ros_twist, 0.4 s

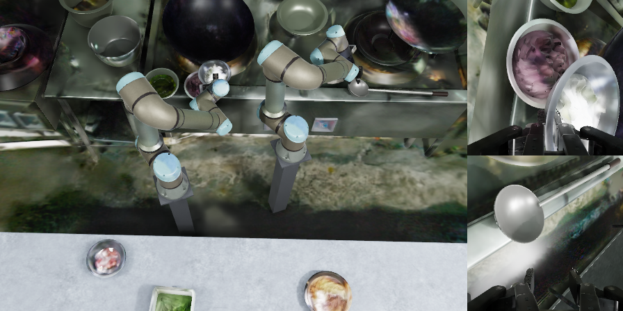R 187 -702 184, -40 -36 -84, -65 -53 54, 45. L 403 -44 153, 63 -9 -77, 76 -14 63, 11. Camera -880 293 1920, 44 -15 -89, -32 -95 0

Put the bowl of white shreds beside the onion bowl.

right_twist: {linear: {x: 0.000, y: 0.000, z: 0.000}, angular: {x: 0.00, y: 0.00, z: 0.00}}
right_gripper: {position: 0.045}
left_twist: {linear: {x: -0.148, y: -0.113, z: -0.055}, angular: {x: -0.01, y: -0.10, z: -0.73}}
left_gripper: {position: 0.000}
